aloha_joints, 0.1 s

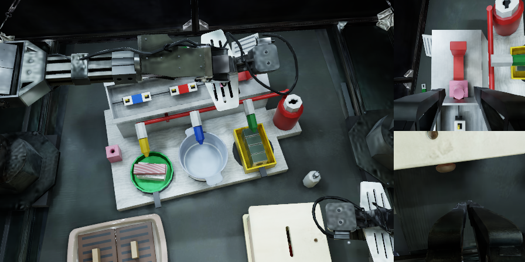R joints 56 -13 45 -16 52 72, -197 -289 83, 4 22 -97, 100 -9 2, 0. L joints 4 24 -20 28 67 -9, 130 -56 197, 45 -29 -85, -89 -16 -42, 37. Camera -283 18 805, 42 0 -91, -5 -100 -2
[0.072, 0.421, -0.341, 0.485, 1.174, -0.159, 0.60, 0.978, -0.220, 0.793, -0.277, 0.906, 1.260, 0.00]

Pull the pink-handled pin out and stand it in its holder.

[0.093, 0.417, -0.270, 0.495, 1.109, -0.182, 0.60, 0.891, -0.288, 0.755, -0.189, 1.015, 1.297, 0.00]
